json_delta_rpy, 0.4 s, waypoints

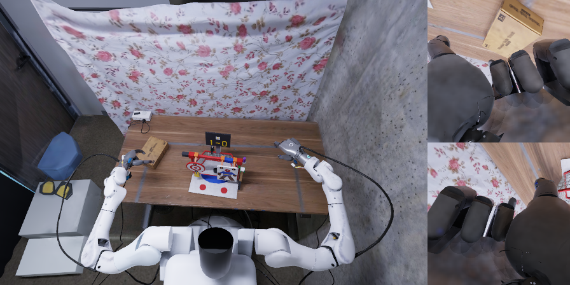R 520 -345 322, 40 12 -91, -86 -27 -42, 41, tips -43 -135 237, -42 -187 237, -13 -139 139, 5 -144 129, 24 -149 124. L 508 421 224, 24 -55 -80, 72 65 -23, 73, tips -66 127 227, -68 215 226, -25 148 130, -6 152 122, 13 163 111. Camera -184 -19 1426, 56 3 -82, 3 -100 -1

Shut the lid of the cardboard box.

{"done": true}
